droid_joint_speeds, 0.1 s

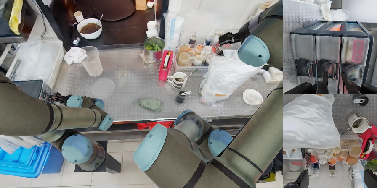R joints 45 -128 111 -96 -70 -40, 372 -368 420, 50 0 -87, 1 100 0, 88. L joints 52 -91 156 -91 -23 -67, 316 547 101, 28 95 -16, 1 17 99, 22. Camera -140 19 920, 49 1 -87, -3 -100 -2

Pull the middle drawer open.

[0.00, 0.00, 0.00, 0.00, 0.00, 0.00, 0.00, -0.03, 0.15, 0.02, 0.02, 0.07, -0.06, 0.74]
